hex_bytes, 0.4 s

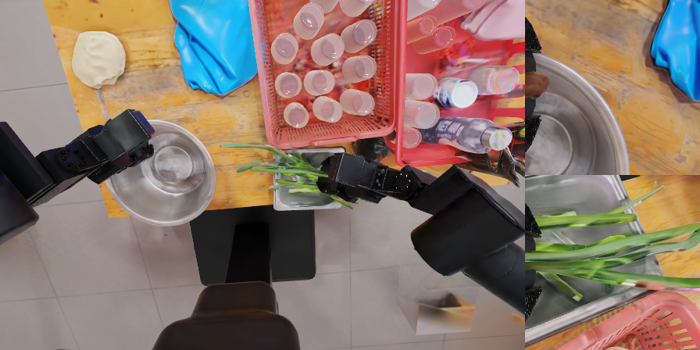R 146 629 -206, -44 88 -19, 26 33 91, 14. L -270 575 -103, 5 100 5, 53 1 -85, 20. Camera 738, -1 95 -31, 100 1 0

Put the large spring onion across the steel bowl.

8CB7506148068167FDFFF61CB21A477FD8CC7FDFFF
